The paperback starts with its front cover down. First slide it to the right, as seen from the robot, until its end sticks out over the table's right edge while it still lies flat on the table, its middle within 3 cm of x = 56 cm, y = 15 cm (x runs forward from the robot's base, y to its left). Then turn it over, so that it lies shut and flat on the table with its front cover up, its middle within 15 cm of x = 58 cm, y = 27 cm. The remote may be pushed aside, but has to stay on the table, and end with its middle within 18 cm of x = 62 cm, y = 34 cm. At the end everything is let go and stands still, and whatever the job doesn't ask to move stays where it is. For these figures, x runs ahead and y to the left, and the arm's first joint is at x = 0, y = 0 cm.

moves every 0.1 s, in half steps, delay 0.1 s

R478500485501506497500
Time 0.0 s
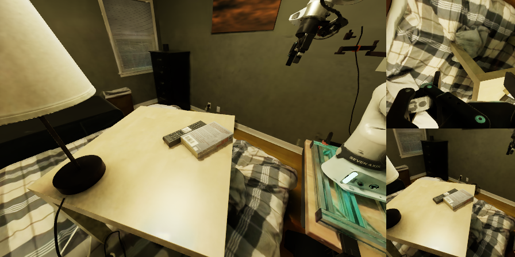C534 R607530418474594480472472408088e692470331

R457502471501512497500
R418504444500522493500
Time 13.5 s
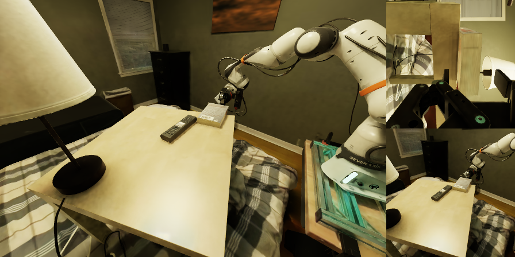C534 R529577418460499408501400500066e622509409

hold
hold
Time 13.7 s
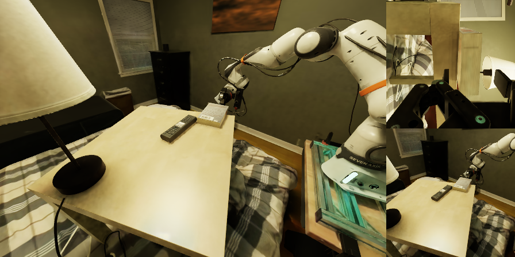C534 R528576417460499408500400501066e622509409

hold
hold
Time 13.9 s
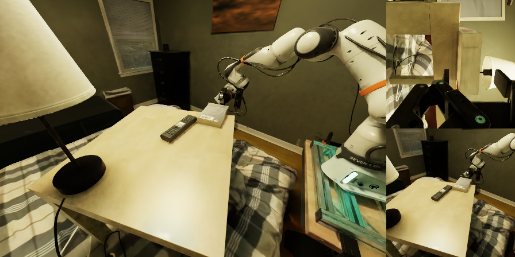C534 R528576417460499408500400501066e622509409

R495502484
R488502470
R480502451502500499490
R473504437502500499490
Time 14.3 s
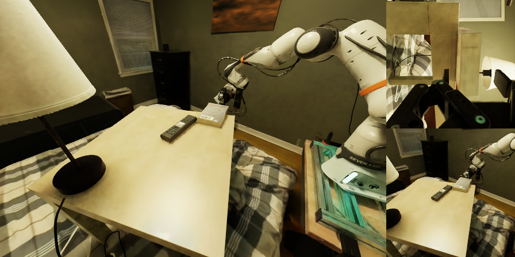C534 R528576416461499408501400501065e622509409

R474506438503502498493
R477502443503504498500
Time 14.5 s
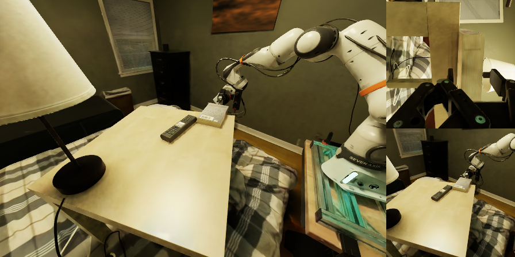C534 R526577412462498407500400502055e621509408

R488498463504506499460
R493494478504508499460
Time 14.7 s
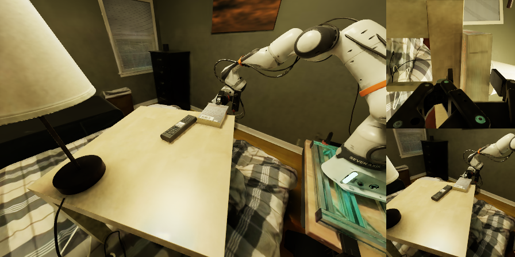C534 R524577409464498407499400503056e620509408

R498494489506508501460
R498494494506508501460
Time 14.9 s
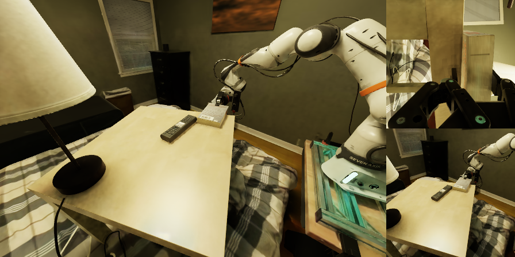C534 R524577408464498407499400503042e620508407

R500498493506508501463
R501502490504508499468
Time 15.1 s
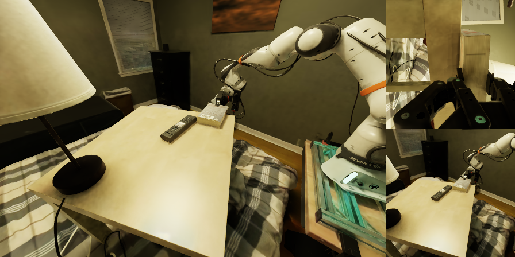C534 R524576408463498407499400502032e620507407

R502500489503506501468
R503502491503504501468
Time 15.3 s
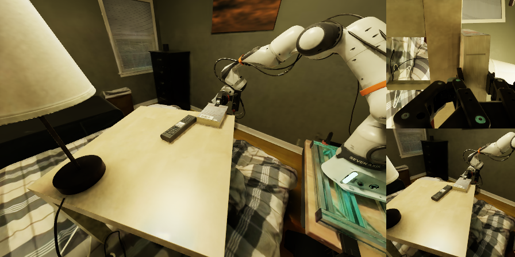C534 R523576408462499408499400501032e620506406

R503502491
R501502494
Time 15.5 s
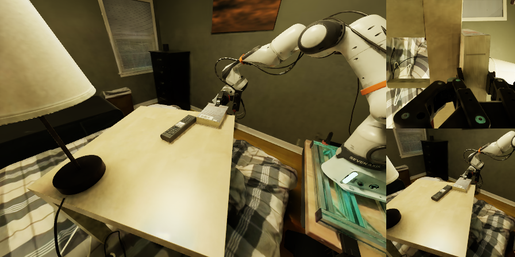C534 R524576407460500408500400501032e621505406

R499502496
hold
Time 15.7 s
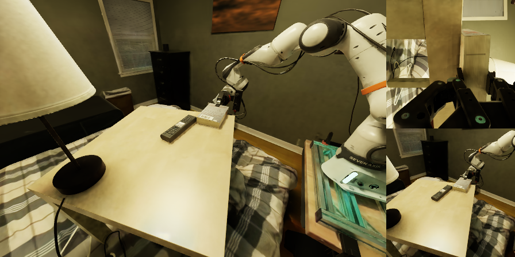C534 R524576407460500408500400500032e621504405

hold
hold
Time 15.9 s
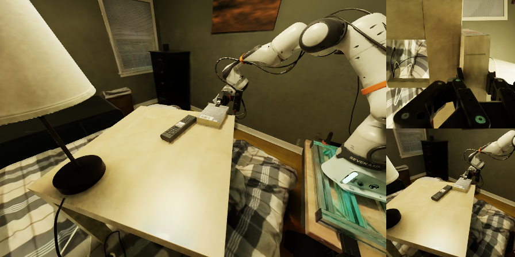C534 R524576407460500408500400500032e621504405

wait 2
R498480501
R499460503
R499440503494500487490
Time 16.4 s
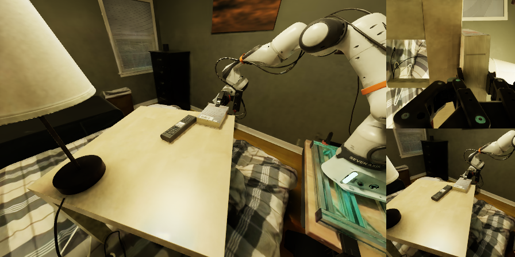C534 R524576406460500408500400500032e621503405

R502422503487500473490
R504414502474498445490
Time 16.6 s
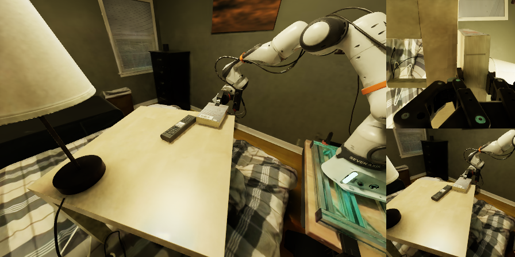C534 R523574406460501408497400500032e621502404

R508416502465498425490
R509422499458498406490
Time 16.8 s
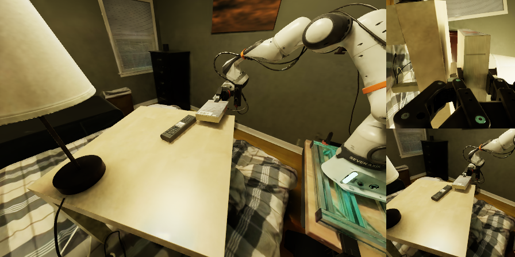C534 R523569407460501408485401506032e621500403

R509428499454498396490
R509436499449498390490
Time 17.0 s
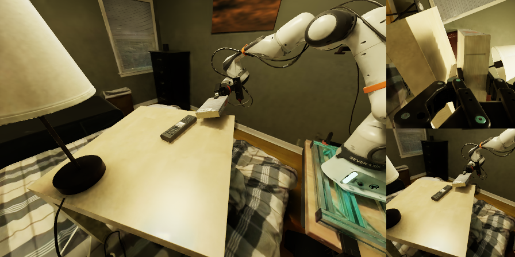C534 R523565407461502408462408514032e621498401

R509442499448498388490
R508450502449498385490
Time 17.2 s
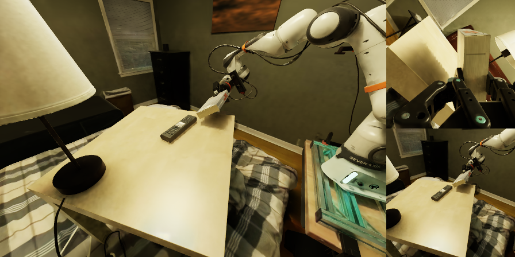C534 R523561407462502408439424524032e621496400

R507456503448498384490
R507462503448498384490
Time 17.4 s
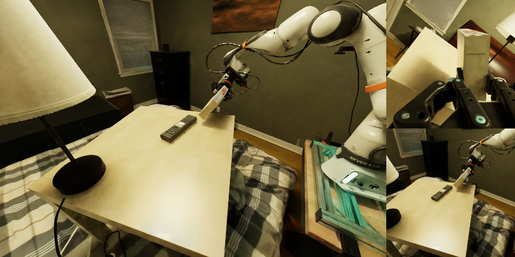C534 R524559407462502408421447532032e621495399

R505468504449496383490
R503476505449496383490
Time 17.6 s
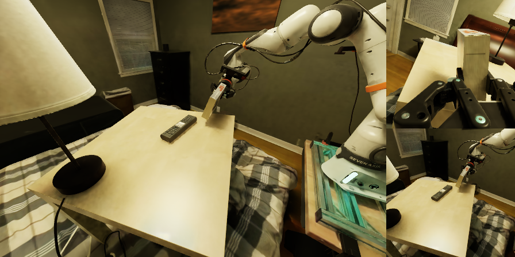C534 R524557406462501407410476536032e620494398

R503482505449496383490
R502492506449496383490
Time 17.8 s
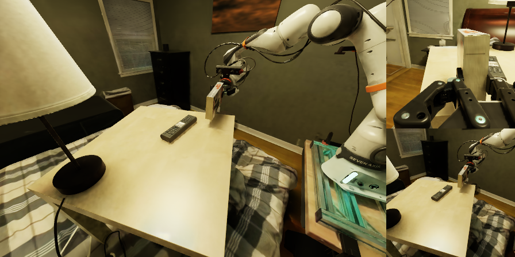C534 R524557406463502407407507537032e620494397

R502500506449496383490
R502510506451496384490
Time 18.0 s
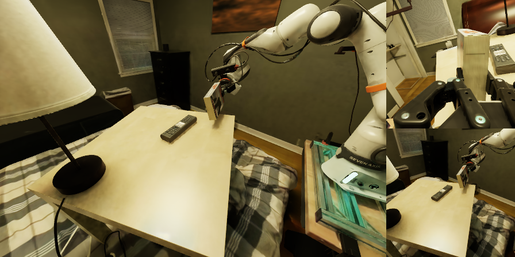C534 R525557406463502407414538535032e619494397

R500520507451496384490
R497528507452496386490
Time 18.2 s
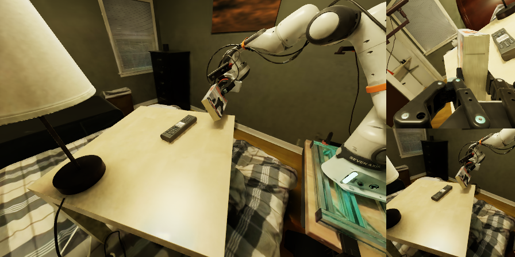C534 R525558406464503407429564529032e618495397

R497534507451496389490
R494536506456496400490
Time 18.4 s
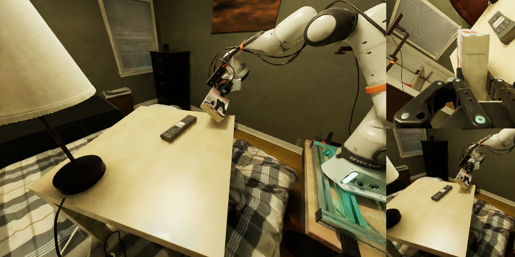C534 R525561406464503407451584522032e617496397

R495534508459496412490
R495534508468496433490
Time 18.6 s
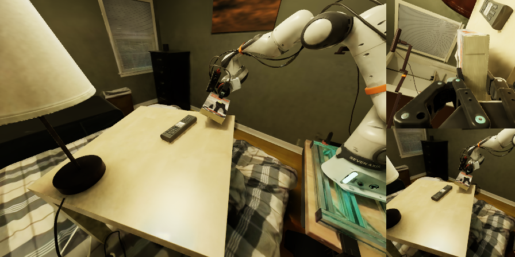C534 R525564405464503407473596513032e615498397

R497532507474496450490
R497532507482496469490
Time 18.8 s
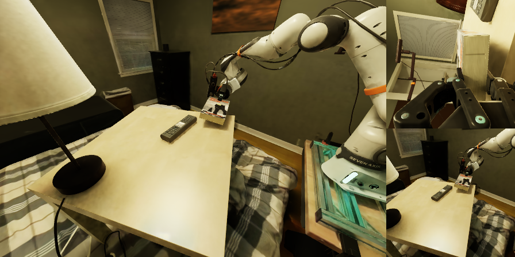C534 R525568405465503407490599507032e614500398

R496532505486496483490
R494530506489496490490
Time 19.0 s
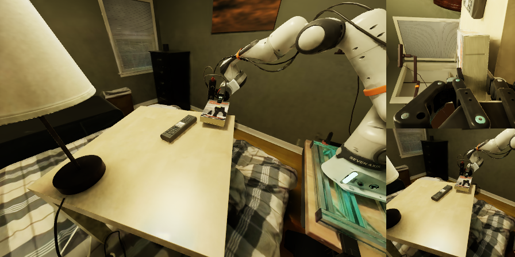C534 R525571405465502406497600504032e613501399

R494528506491496494490
R495522508494496494490
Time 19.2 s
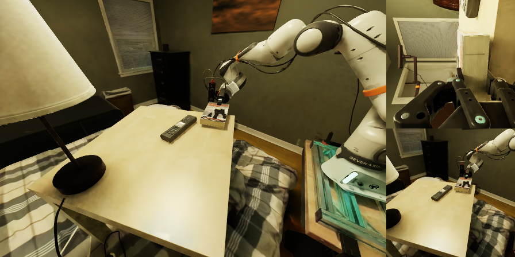C534 R525573404465502406498600503032e612503399

R494518509495496496490
R497514509495496496490
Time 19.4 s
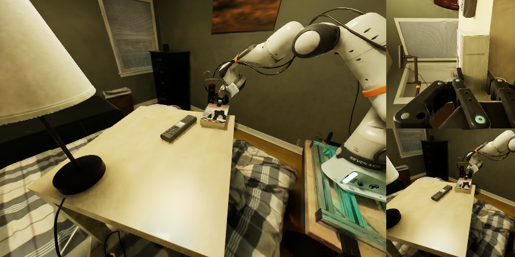C534 R525575404465501406499600501032e612504400

R497514509497496495490
R497512509
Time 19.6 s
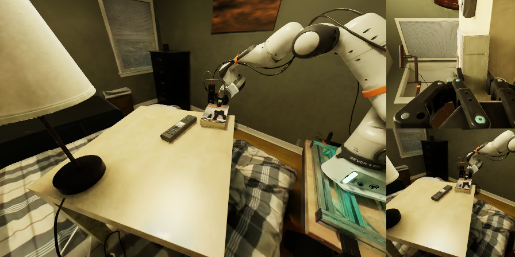C534 R525575404465500406499600501032e611505400

R497512509
R497512509
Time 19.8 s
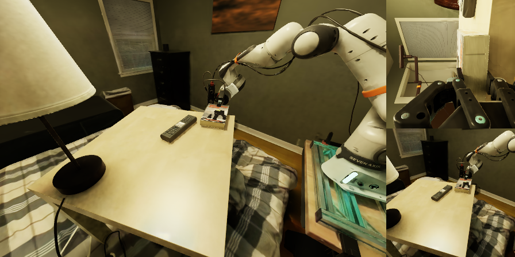C534 R525575404465500406499600501032e611505400

R497512509
R497512509
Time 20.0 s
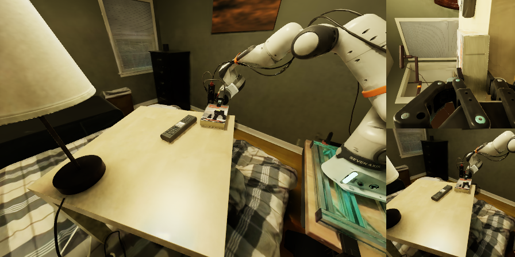C534 R525575404466500406500600500032e611505400

R498510508
R500508507
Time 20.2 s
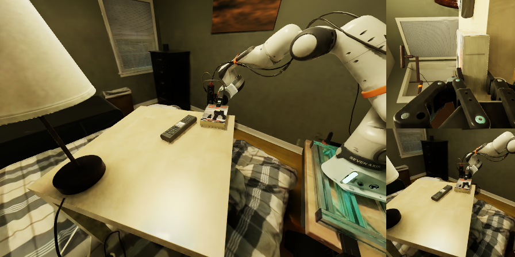C534 R524576405467500406501600499032e611507400

R501504504
R501504504
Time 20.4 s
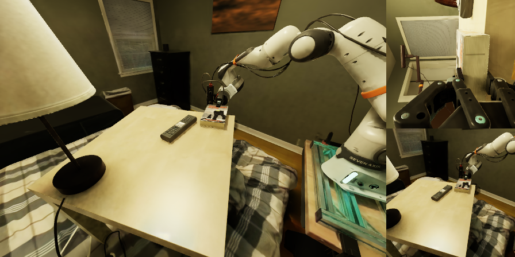C534 R524576405467499406501600499032e610508401

R502504503
R503504501
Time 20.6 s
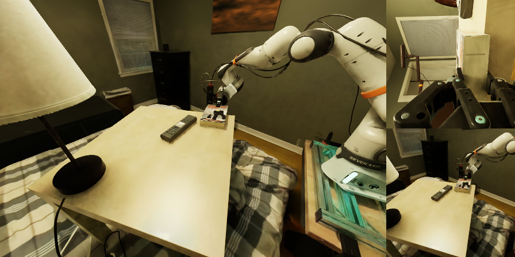C534 R524576405467500405501600499032e610508401

R503504501
R503504501
R503504501
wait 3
R501504497
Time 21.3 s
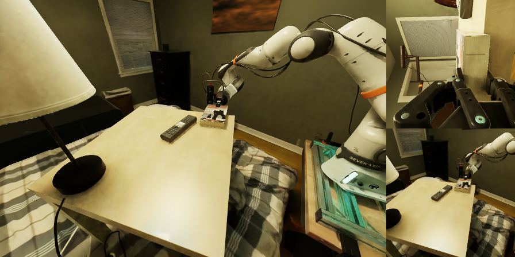C534 R524576406467500406501600499032e611508401

R501504497
R501502497501500502523
R501502497501500502523
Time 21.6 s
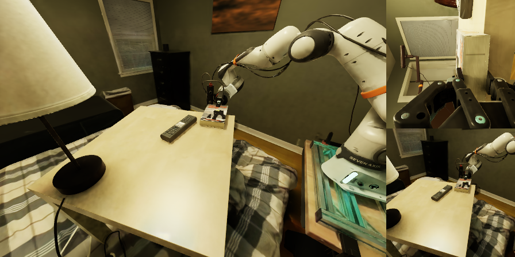C534 R524576406467500406501600499032e611508401

R501502497501500502523
R501494494498500501516
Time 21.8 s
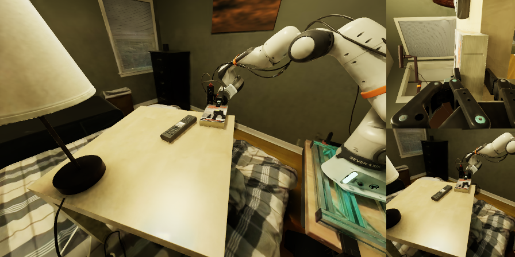C534 R524577406467501406501600501043e611508401

R501488494497500502508
R499486496
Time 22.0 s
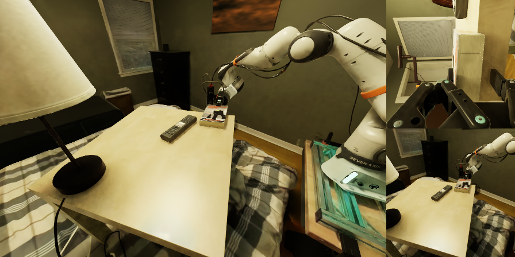C534 R524578406467501406501600501055e611508401

R499486496
R499486496
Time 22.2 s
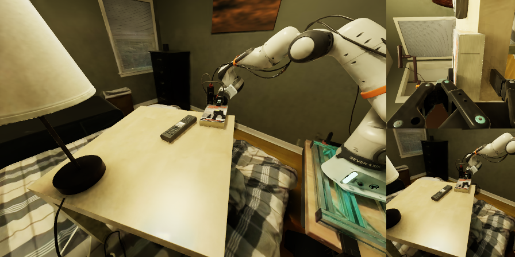C534 R524578406467501406501600501055e611508401

R501488497
R502488499
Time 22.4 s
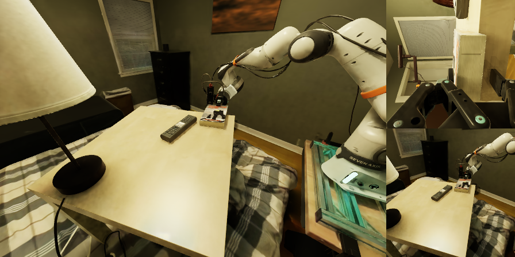C534 R524578406467501406501600500055e611508401

R502490499
R500492500
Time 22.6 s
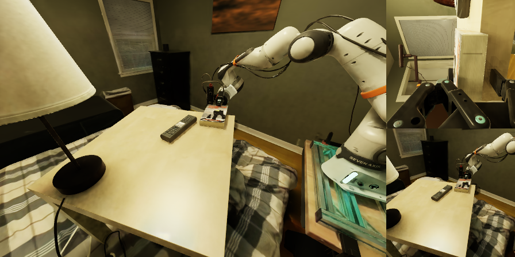C534 R524577405467500405500600500055e611508401

R504494514500502500533
R510496527500502500533
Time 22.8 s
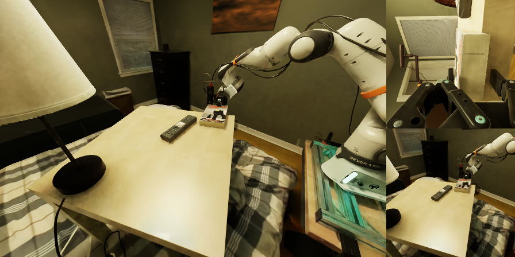C534 R524577406467500406500600500056e611508401

R521494551502500499530
R530492571501500497522
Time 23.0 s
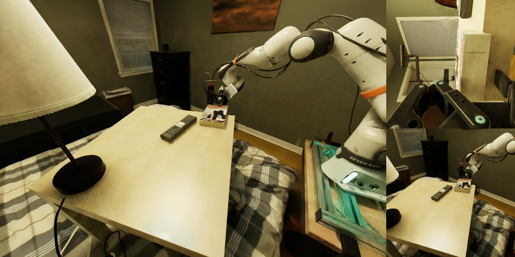C534 R525576407466499406499600499070e611508402

R539486582501498497513
R543484584
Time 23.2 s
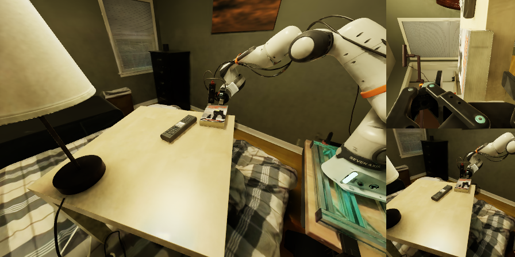C534 R527574412465499406498600499085e613509403

R540488565501496494500
R533492547501494494500
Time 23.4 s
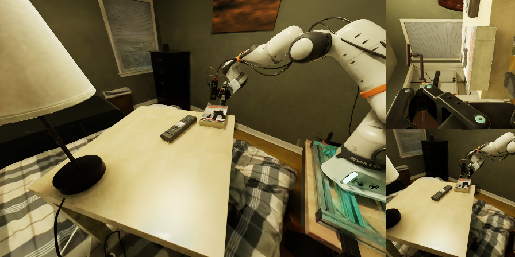C534 R531570418464498407498600499088e615509405

R519502526503494493500
R509512511503492493500
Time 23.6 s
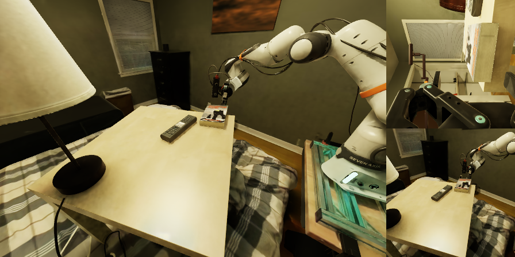C534 R533568421464498407497600499088e617510406

R502520503503492493500
R502522499503494493500
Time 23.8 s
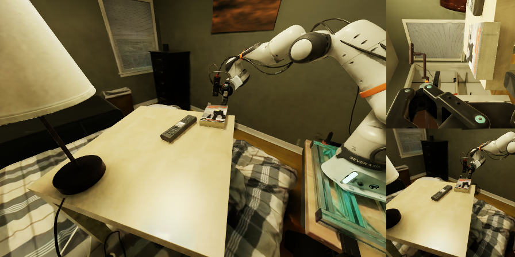C534 R534567422464498407497600499088e617510407

R500524500503494493500
R500524500503494493500
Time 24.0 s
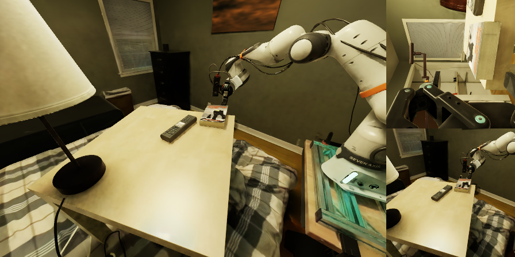C534 R534567422464498407497600499088e617510407

R498520501503494493500
R498514501501496494500
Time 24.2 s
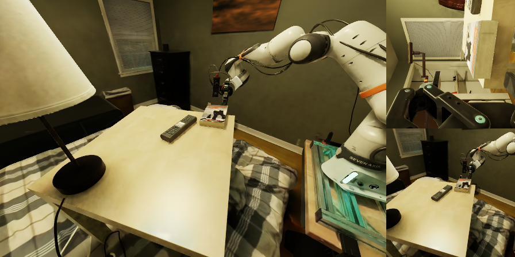C534 R534569422465499406499600499088e617511407

R500508500
R501502502
